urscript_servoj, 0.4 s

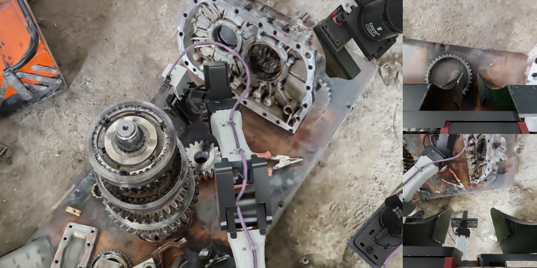R joints -10 86 110 -86 -6 -10, 281 -248 418, 48 2 -88, 3 -100 0, 87. L joints -36 168 135 -16 -45 -38, 570 -80 20, 79 29 -54, 34 -94 -2, 30. Camera 152 217 1049, 28 -26 -92, -69 -73 0
servoj([-0.1799, 1.4997, 1.9216, -1.5024, -0.1026, -0.1832]) # right
rq_move(0) # right
servoj([-0.6344, 2.9381, 2.3476, -0.2732, -0.7802, -0.6640]) # left
rq_move(167) # left

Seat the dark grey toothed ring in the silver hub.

servoj([-0.6341, 2.9337, 2.3599, -0.2923, -0.7772, -0.6673]) # left
rq_move(255) # left
